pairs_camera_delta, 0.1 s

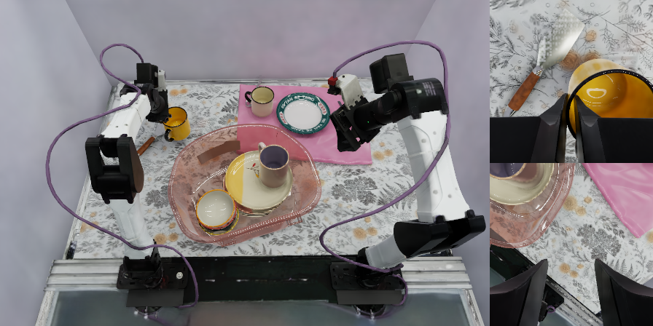R 253 -60 792, -37 13 92, 72 -59 37, 50. L -276 -150 1074, -3 -3 100, 100 -9 3, 6. Camera 958, -2 -51 -86

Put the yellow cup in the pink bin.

R: position x=+0 y=+0 z=+0 grip=+1 | L: position x=+0 y=-2 z=+0 rotation rx=+0.5 ry=+0.4 rz=+0.3 grip=-6
